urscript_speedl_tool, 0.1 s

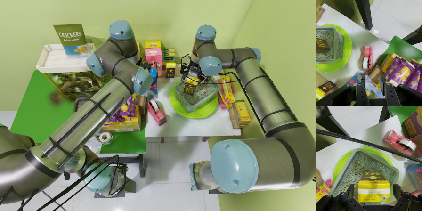R 183 743 554, 0 100 0, -91 0 41, 85. L -87 670 494, 12 99 4, -81 12 -57, 34. Camera 1013, 0 88 48, 100 1 0

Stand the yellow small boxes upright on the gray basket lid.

speedl(in_tool([0.000, 0.000, -0.059, 0.00, 0.00, 0.00]), a=5) # right
rq_move(7) # right
speedl(in_tool([0.000, 0.000, 0.000, 0.00, 0.00, 0.00]), a=5) # left
rq_move(154) # left
